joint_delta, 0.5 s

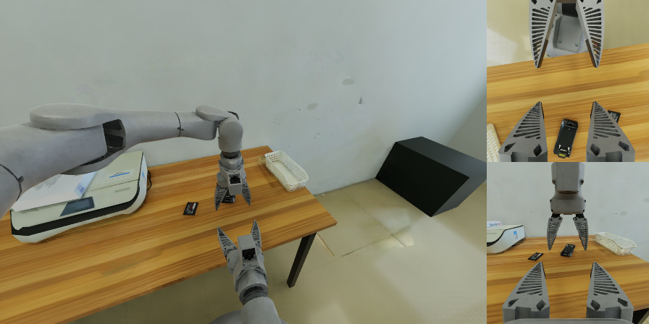R joints -91 1 -34 -120 -18 -11 -18, 431 43 112, 94 19 -29, 19 -98 0, 119. L joints -35 27 99 -76 8 -28 -76, 529 63 115, 0 0 -100, -19 98 0, 119. Base. Camera 54 27 666, 81 -1 -58, -1 -100 0

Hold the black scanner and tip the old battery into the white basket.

R500500500500500500500499 B515519486
